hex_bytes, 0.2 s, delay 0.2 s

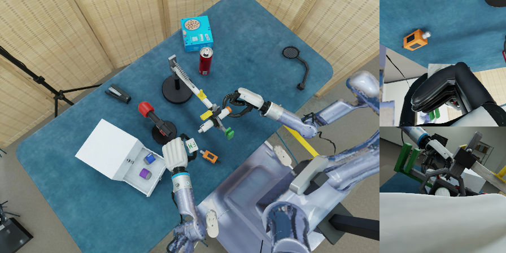R 141 757 295, -81 5 -59, -56 -37 74, 25, tips -22 95 112, -42 114 138, -31 76 72, -48 78 65, -63 79 55. L 7 788 167, 67 60 44, -46 -13 88, 45, tips 12 90 121, 31 125 141, 29 79 84, 44 75 72, 59 76 62. Camera 920, 0 96 30, 100 0 0

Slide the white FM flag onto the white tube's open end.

800800800800800800FFF8008008008008008008008008008008008008008008007CD80B8497FD7FB7F0FFF800800800800800800800800800800800800800800800
